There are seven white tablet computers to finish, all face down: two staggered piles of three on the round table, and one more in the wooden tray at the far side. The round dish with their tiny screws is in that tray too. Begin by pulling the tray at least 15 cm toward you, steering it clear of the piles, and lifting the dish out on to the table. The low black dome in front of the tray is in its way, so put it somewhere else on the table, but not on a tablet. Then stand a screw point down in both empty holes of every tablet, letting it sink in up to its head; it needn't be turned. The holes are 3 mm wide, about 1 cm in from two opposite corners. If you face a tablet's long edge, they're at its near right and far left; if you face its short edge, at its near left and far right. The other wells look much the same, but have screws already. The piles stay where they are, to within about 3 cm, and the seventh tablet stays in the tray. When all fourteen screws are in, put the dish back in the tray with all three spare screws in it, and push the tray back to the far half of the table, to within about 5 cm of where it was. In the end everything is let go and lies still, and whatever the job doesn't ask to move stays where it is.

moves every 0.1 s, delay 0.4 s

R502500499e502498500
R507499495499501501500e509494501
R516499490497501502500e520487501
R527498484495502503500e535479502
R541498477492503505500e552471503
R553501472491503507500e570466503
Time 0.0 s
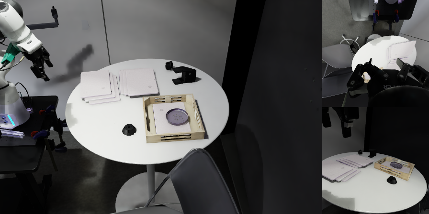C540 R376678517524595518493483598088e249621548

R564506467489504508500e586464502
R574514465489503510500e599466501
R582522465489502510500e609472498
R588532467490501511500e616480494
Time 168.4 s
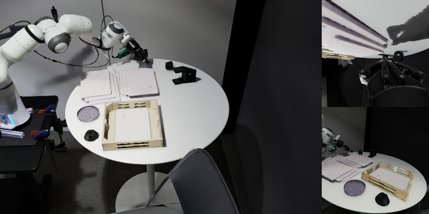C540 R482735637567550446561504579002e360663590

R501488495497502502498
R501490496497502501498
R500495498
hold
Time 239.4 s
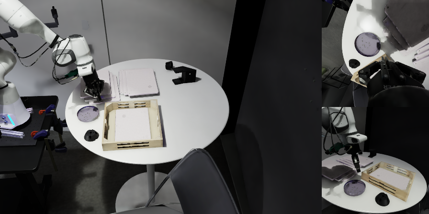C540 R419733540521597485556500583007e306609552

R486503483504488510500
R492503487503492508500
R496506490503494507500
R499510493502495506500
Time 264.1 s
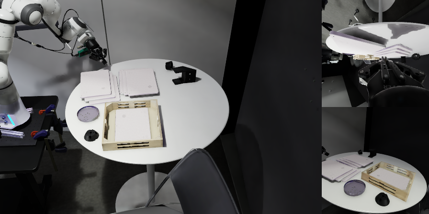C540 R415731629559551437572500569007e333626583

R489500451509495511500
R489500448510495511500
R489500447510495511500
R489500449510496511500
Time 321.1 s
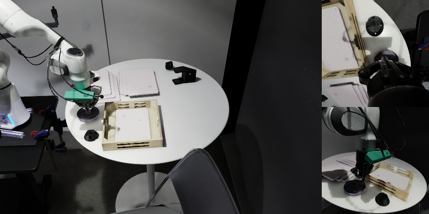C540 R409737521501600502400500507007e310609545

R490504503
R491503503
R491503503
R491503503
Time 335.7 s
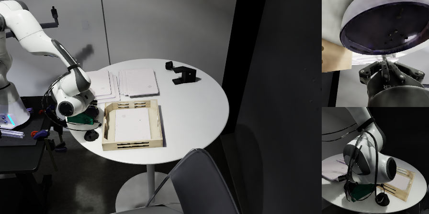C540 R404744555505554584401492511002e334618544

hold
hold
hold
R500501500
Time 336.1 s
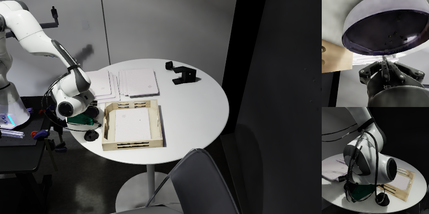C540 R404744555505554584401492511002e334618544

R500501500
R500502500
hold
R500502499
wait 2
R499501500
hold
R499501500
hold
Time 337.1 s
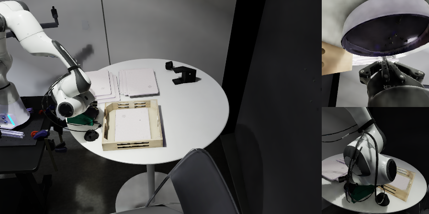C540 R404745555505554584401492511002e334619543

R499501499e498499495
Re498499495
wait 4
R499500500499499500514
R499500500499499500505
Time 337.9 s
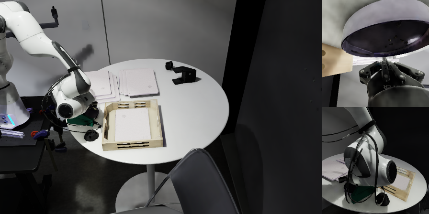C540 R404745555506553584401492512002e334619542

R499501500
R498501500499500500495
R497501500
R497501500
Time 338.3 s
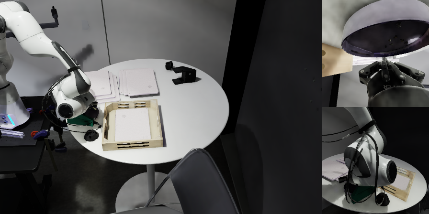C540 R404745555506553584401492512008e334619542

R497501500
R497501500
R497501500
R497501500
R497501500
R497501500
R497501500
R498501500
R498501500
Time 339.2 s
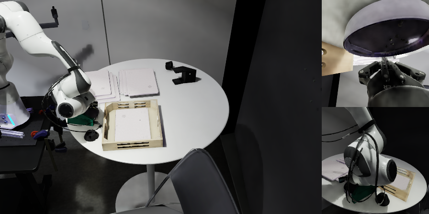C540 R404745555506554584401493512007e334619542

R498501500
R498501500
R498501500
R498501500
R499491497e494497498
R499474490e483491496
R499465487e477489495
R502465490e478490496
R504470496
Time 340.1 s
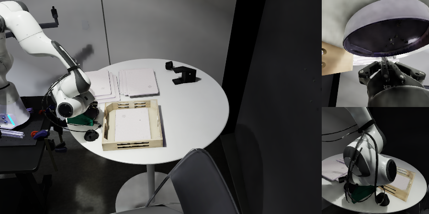C540 R404745554506554584401493512007e333618542

R504477502503501501500
R502484505504501502500
R502487505504500502500
R502488505504500502500
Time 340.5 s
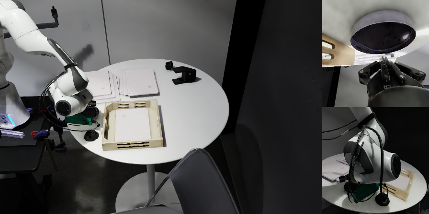C540 R403741550506557582401494511007e330617541

R503489504503500501500
R504490501
R505493500
R504496499
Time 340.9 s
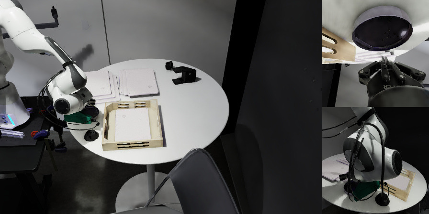C540 R403739550506556583401494511007e328616541

R502499498
R500501498
R500502499
R500502499
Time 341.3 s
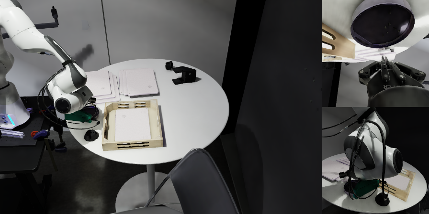C540 R404736551505554584401493511007e328615541

R500502500
R500502500
R500502500
R500502500
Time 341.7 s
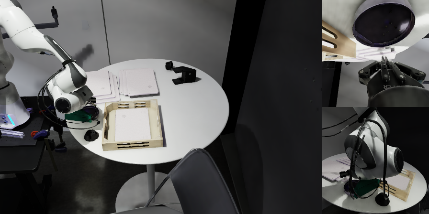C540 R404736551506554584401493511007e328615541

R500502500
R500502500
R500502500
R500502500
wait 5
R501500499498500500500
R501500497495499500500
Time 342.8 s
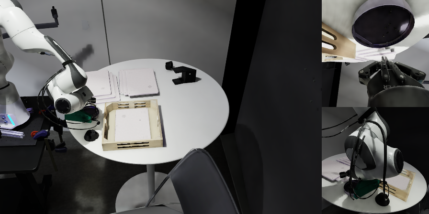C540 R404736551505554584401492511007e328615541

R500500494489498500500
R500500491483497500500
R500498490477496501500
R500494490474496501500
R500492491473497500500
R499492491473498499500
R496494492474498498500
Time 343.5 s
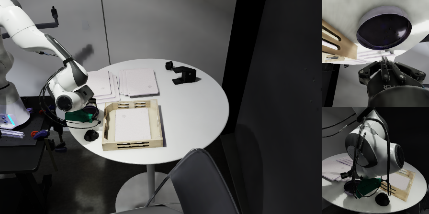C540 R404738548502562579401493508007e327615542

R495495492474498498500
R494496492474498497500
R495496491474498497500
R496496492474498496500
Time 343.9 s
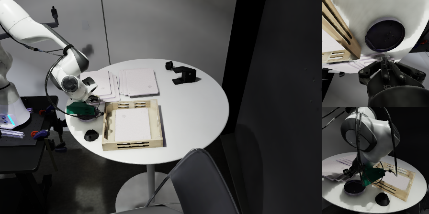C540 R405737544497580560400494503007e320612544

R496496492474498495500
R497496492475499494500
R497496493476499494500
R497496497483500494500
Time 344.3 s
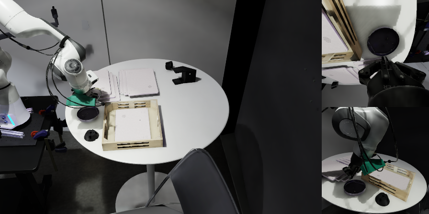C540 R404737539495593537400494499007e313610545

R498498499487500495500
R498499499489500495500
R499501500492501495500
R499503502495501495500
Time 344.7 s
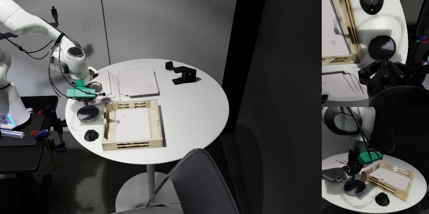C540 R404737535495599512400496496007e308609546

R499502503497502495500
R500502503498502496500
R500500503499502496500
R501499504499502496500
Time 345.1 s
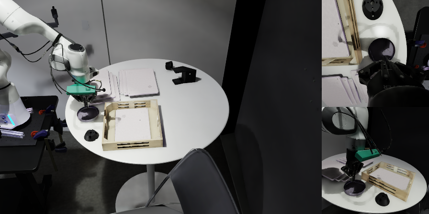C540 R404738534496600502400496494007e307609547

R501499504499502496500
R501499504499502496500
R501499504499502496500
R501498504499502496500
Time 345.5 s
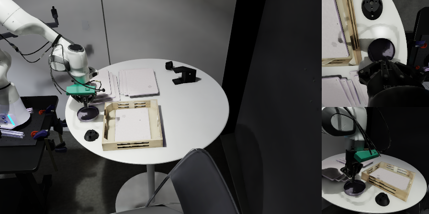C540 R403739534497600501400497495007e307609547

R500498503499501497500
R499497502
R498497500
R499497498
R499498498
hold
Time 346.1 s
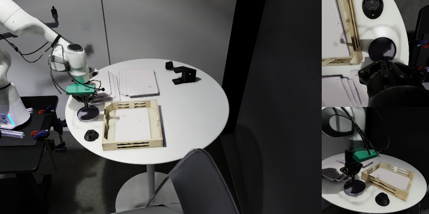C540 R404740535499600500400499496007e306609547

hold
hold
hold
hold
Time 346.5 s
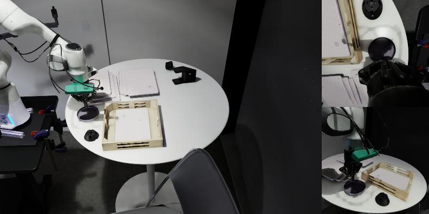C540 R404738535500600500400500496007e304608547

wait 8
R500509500
R500516500
R501520500
R502519500
R502517501
R503513501
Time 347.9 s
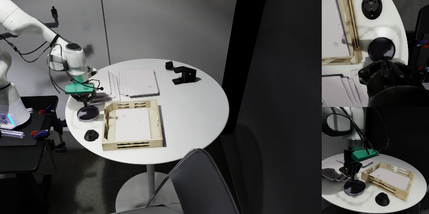C540 R403739535500600500400500496007e305608547

R503511502
R503509503
R502506503
R502504503
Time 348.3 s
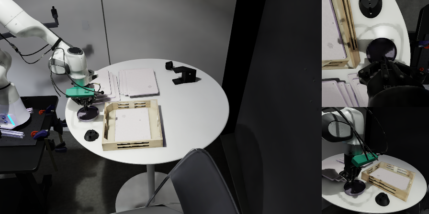C540 R403744534498600499400498496007e309609548

R502502504502500498500
R502501504502500498500
R502500504502500498500
R502500504502500498500
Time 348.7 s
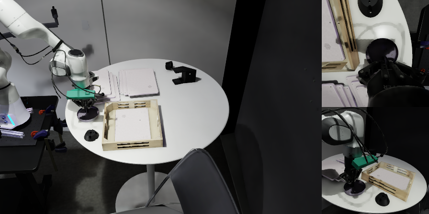C540 R403747534498600499400498496007e311609548

R501501504
R501501503
R500501502
hold
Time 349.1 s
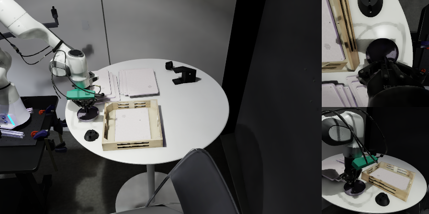C540 R403747534499600499400499497007e311609548

hold
hold
R500500501
R500501501
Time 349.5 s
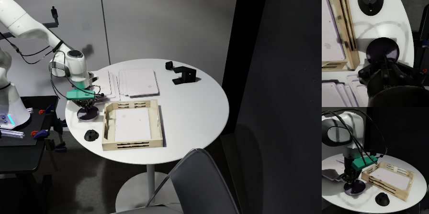C540 R403748534500600500400500496007e311609548

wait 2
R500501500
R501502499
R501502499
R500502499
R500502499
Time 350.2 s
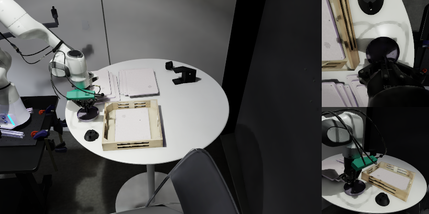C540 R403748535500600500400500496007e311609548

R500502499
R500502499
hold
R500501499
R501501500
R501501500
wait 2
R500501500
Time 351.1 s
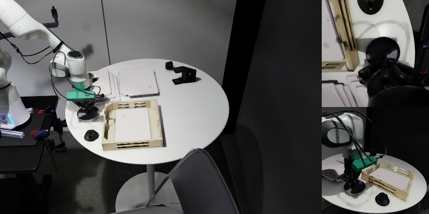C540 R403749535500600500400500496007e312610548

hold
hold
hold
hold
R500501500500500500494
R500501500500500500494
R500501500500500500495
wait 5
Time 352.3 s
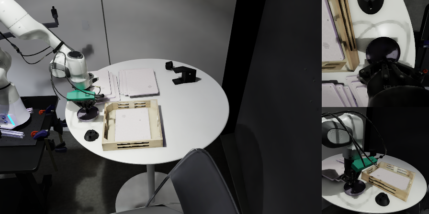C540 R403749535500600500400500496002e312610548

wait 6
R500500500
R500499500
R500493500501500500498
R500488500503501500498
R500480502507502501498
R499471505511503501498
R497468510516504502498
R495466515520505502498
R493469519523505502498
R492472522525505501498
R492475524526505501498
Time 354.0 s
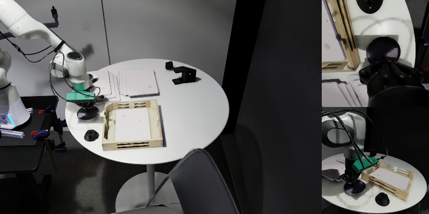C540 R404747535500600507400500499002e312610548

R492476525526505500498
R492476525527505500498
R493476525527506499498
R493477524527506499498
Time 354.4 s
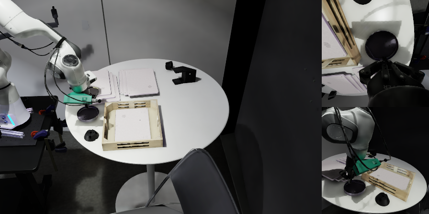C540 R403743540500596528400499506002e310609546

R493478523527506498498
R492480522527505498498
R491481521527505498498
R492484516520503498498
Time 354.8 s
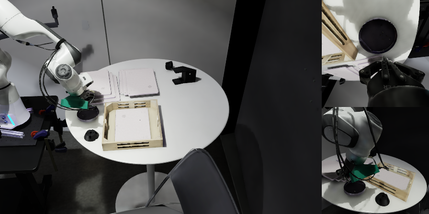C540 R401739547504586551401497513002e309609545

R493485515518503498498
R493484516517502497498
R493483516517502497498
R494484512514501498498
